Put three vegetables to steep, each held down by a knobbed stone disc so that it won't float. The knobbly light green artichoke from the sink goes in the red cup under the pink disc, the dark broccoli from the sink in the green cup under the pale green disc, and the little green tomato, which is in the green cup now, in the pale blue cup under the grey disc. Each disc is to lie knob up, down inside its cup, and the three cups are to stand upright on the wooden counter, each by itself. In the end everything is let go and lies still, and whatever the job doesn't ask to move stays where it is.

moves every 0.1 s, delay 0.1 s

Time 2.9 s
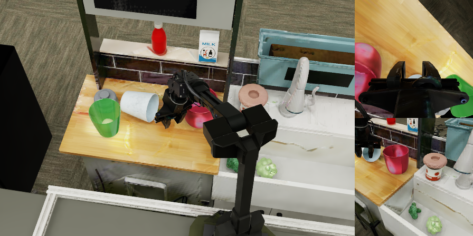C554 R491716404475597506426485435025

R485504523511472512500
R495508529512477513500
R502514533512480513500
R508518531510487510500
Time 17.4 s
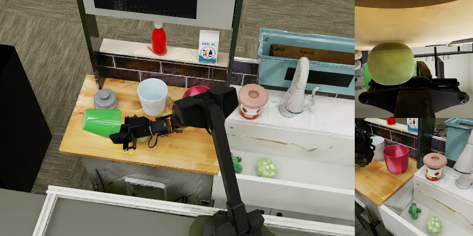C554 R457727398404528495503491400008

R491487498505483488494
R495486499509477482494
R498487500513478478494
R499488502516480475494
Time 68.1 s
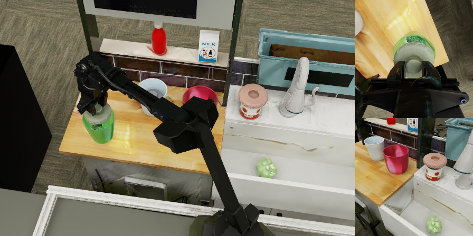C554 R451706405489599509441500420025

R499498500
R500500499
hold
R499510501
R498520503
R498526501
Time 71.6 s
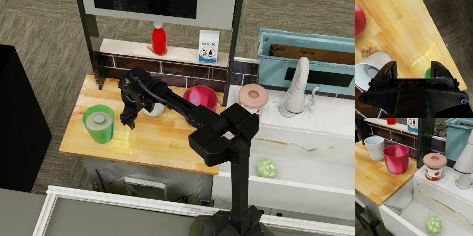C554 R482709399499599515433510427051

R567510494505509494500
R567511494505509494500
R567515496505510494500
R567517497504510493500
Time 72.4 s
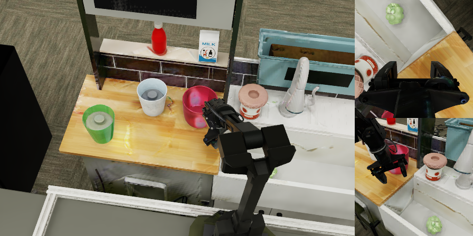C554 R532727397521596519422528444051

R546547503489507497500
R540547503489506499500
R532540504492505500500
R527534503494505501500
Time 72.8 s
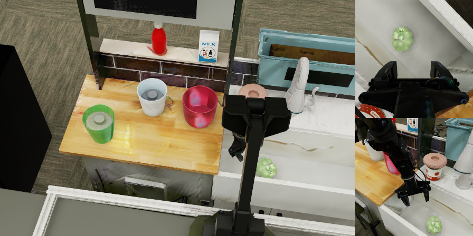C554 R547746397524597504418522447051

R519524502496503501500
R515516502498502500500
R511510502499501500500
R508506503
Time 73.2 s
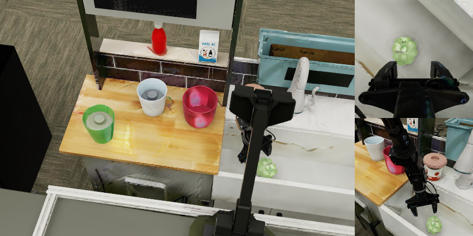C554 R552753398523597499416519449051

R506502501
R504500502
R503499502
R503499502
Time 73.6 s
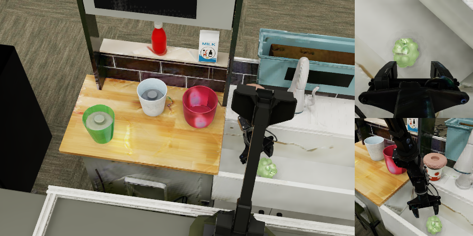C554 R552754398523597499416519449051

R503499502
R503499502
R503500501
R502500500
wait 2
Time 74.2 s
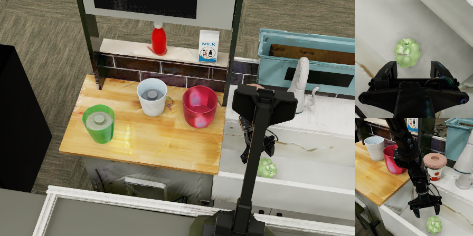C554 R553754398523597499416519449051

hold
R507508501500501500500
R515515502500502500500
R515519499
R511519498
R506516498
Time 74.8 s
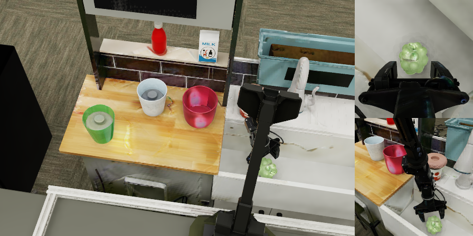C554 R558760399523597499416519448051

R503514499
R502510499
R501508499
R501504500
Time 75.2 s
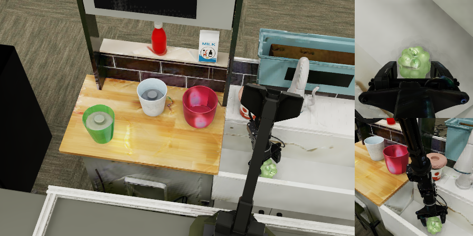C554 R559764399523597499416519449051

hold
hold
hold
R500500500500501500460
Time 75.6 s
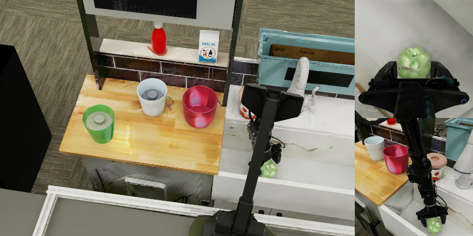C554 R559765399523597499416519449051

R499500500500501500460
R500500500500501500460
R500500499500500500460
R499500500500500500460
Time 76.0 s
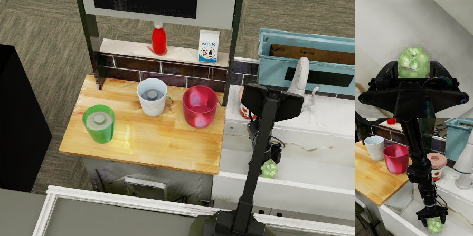C554 R559765399523597499416519449048

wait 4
R494488497
R487476495500499499490
R480459498503500498490
R475449500505501497490
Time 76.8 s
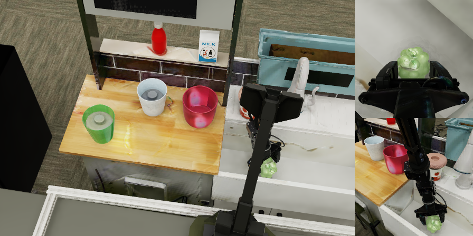C554 R556757397524597500415521452048

R472442505509504497490
R471440506510507498490
R472438509512510501490
R473437510514512504490
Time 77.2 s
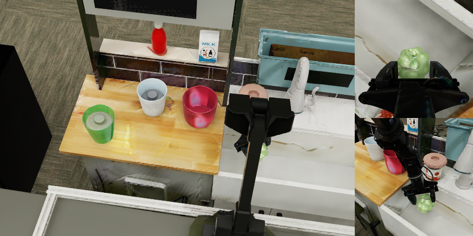C554 R546734399526596508411528465048

R472437510513514507490
R470438510513515510490
R466448517509512512490
R462459521504509514490
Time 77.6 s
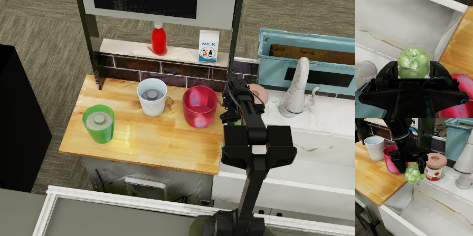C554 R535711403517597518402519490048

R458474526499504512490
R457485528496500510490
R462497523495498508490
R468503520496497506490
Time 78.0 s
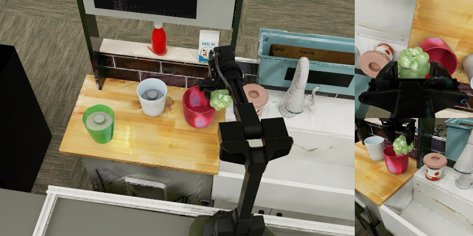C554 R520703415503599516400504494048

R476503513497497503490
R483504508497497502490
R487503504498497501490
R491502503
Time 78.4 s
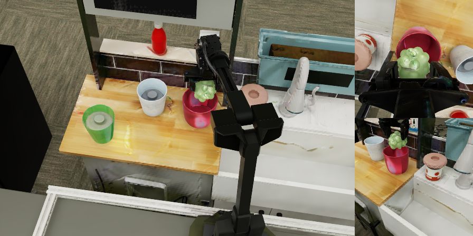C554 R514704420500599514400501492048

R494501500
R496500498
R497500498
R497500498
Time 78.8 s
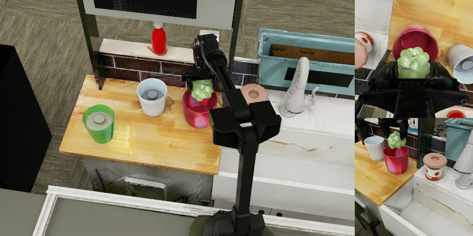C554 R513705420500599514400501491048

R497499498
R497499498
R498500499
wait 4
R502511500
R506522500
R505529500
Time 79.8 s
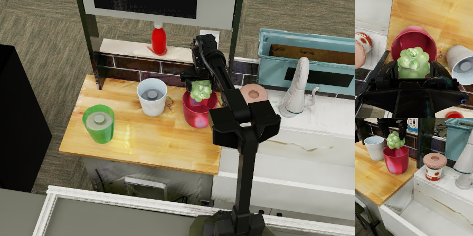C554 R512707420499599513400501490048

R504532499
R502526499
R502520499
R501513500
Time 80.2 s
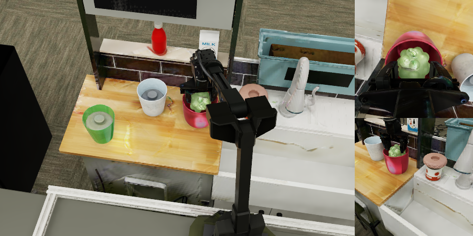C554 R512717420499599513400501490048

R501510500
R502506500500500501514
R502504500500500501505
R502502500
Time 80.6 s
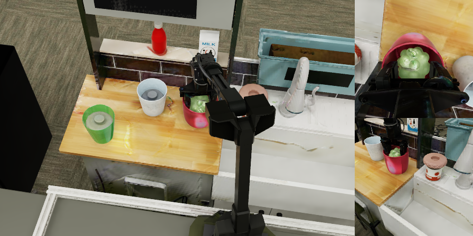C554 R512719420498599512400500490050

R502502500
R502502500
R502503500
R502502500
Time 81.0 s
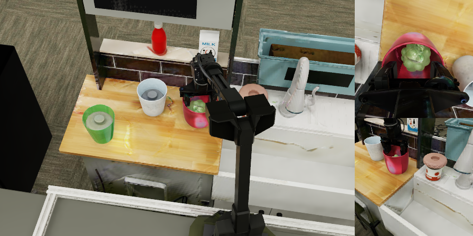C554 R512719420498599513400500490051

hold
hold
hold
R500485501
R500471501
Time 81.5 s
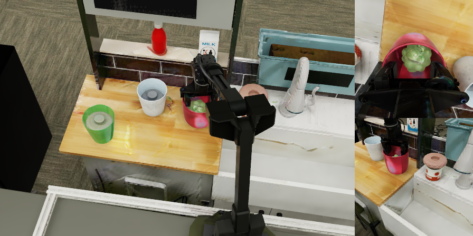C554 R512719419498599512400500490051

R503472501506503500482
R505475502513507501482
R514484497521515503490
R520491492527520506500
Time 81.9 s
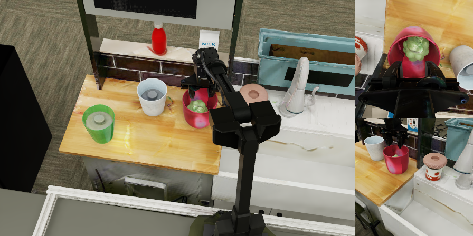C554 R514711420497596528400496500033

R524494488528522509500
R525495489529522511500
R524499489527521513500
R522501489525519515500
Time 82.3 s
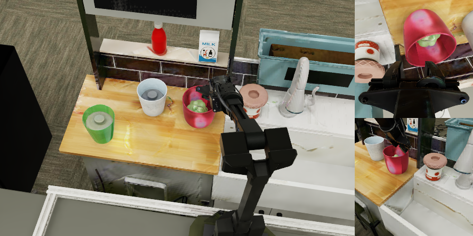C554 R523710416497575566407473526033

R521506489522517517500
R519509490520516520500
R518510491518513522500
R519511491516513524500
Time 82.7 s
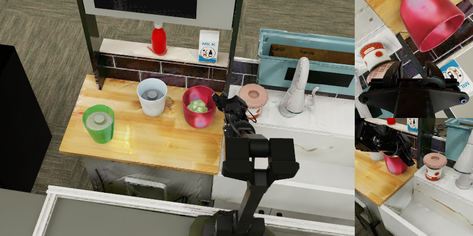C554 R530711413496547588428438530033

R521513492514512525500
R522514493513511527500
R524515495514511529500
R525515497514511529500
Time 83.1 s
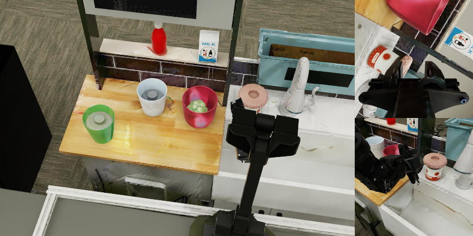C554 R537713412496524597458412520033

R520515498511507525500
R515513499510504521500
R510507501509502515500
R505506501506500510500
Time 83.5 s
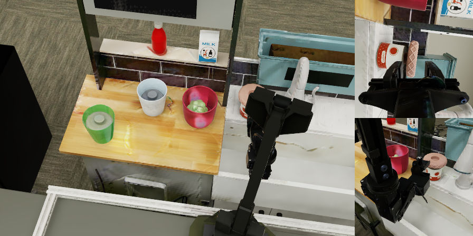C554 R545718410502505600493400505033

R502502501504499507500
R500502502503499505500
R498500502502499502500
R498500502
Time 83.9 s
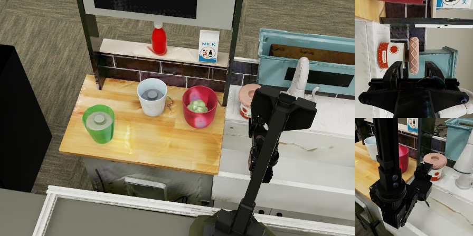C554 R546719411502500600499400500033

R498499502
R498499501
R498499501
hold
R498501508499499501500
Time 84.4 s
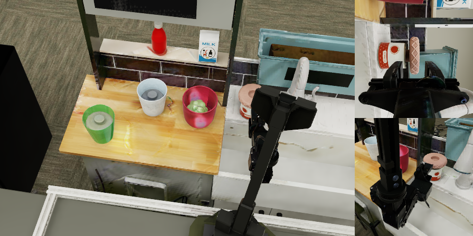C554 R546719411502500600500400500033

R497503514
R498502514
R498501511
R499502507
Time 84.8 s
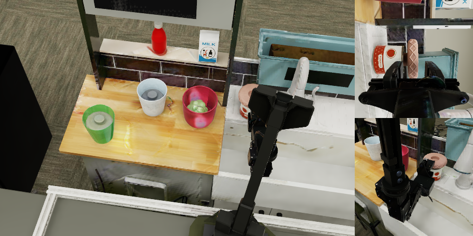C554 R546718416501498600501400498033

R499501505
R499502503
R499502501
hold
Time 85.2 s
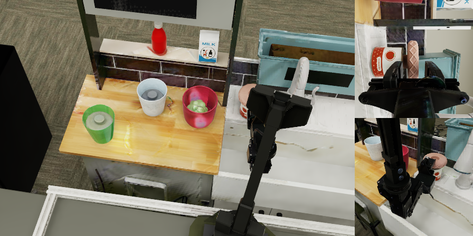C554 R545718417500498600501400498033

R501502500
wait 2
R500501501499500500468
R500500501499500500467
R500500500500500500482
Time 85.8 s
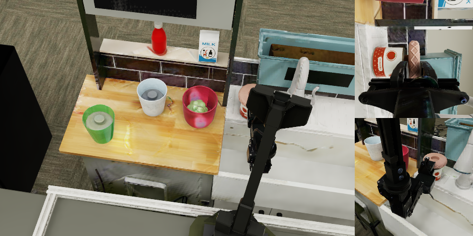C554 R546719417501499600501400499017

R500500500500500500484
R500500500500500500484
R500500500499500500484
hold
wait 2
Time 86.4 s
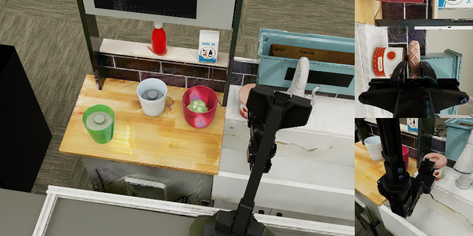C554 R546719417501500600501400500017

hold
R500492500500500493490
R499484499500499486490
R499483499501499471490
R500484500503499458490
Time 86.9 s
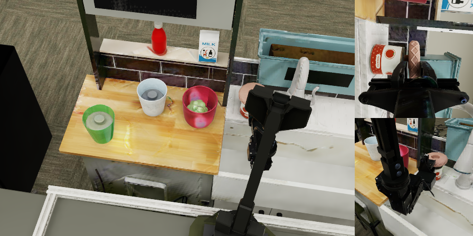C554 R546716417501502600478402502017

R499488499502498454490
R497488499502497452490
R497489499502497451490
R499491499502498451490
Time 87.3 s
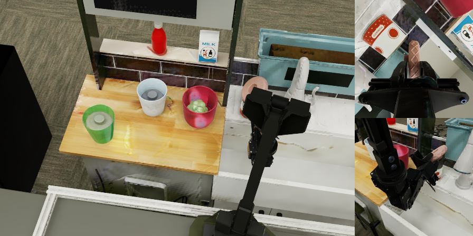C554 R546713417501502600419441502017

R498493499502498451490
R498494500502498451490
R498498499502498451490
R498501499502498452490
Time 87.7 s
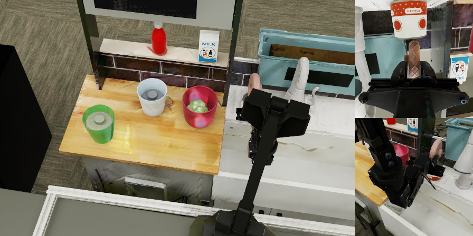C554 R546712417501502600401513501017

R501504499501499452490
R504503500502500452490
R503503499502500453490
R502503498501499453490
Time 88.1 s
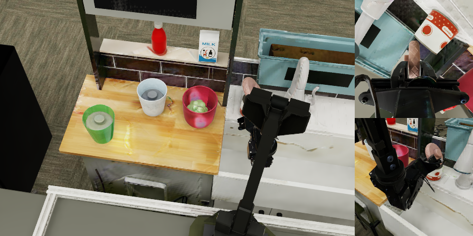C554 R545714417500503600435576498017

R501502499502499459490
R500501500503499464490
R501502500502500471490
R501502500502500476490
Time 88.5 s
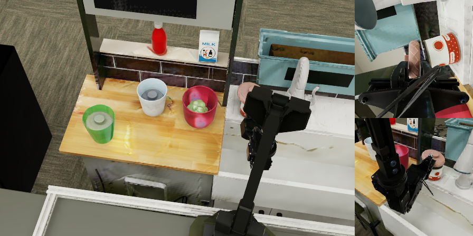C554 R545717416500503600484599497017

R501506500502499485490
R501511501502499494490
R501509501502500497490
R501506500
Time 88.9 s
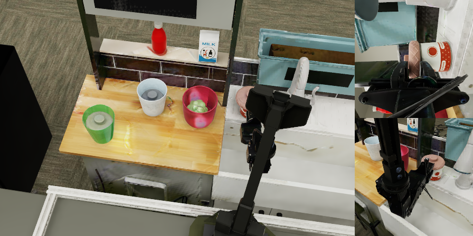C554 R545720417500502600498600498017

R500502500502500499514
R501500500501500499514
R501500499501500499511
hold
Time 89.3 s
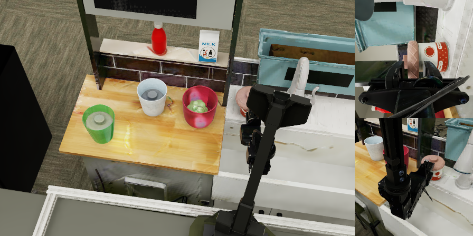C554 R545721417500501600498600499030

hold
hold
hold
hold
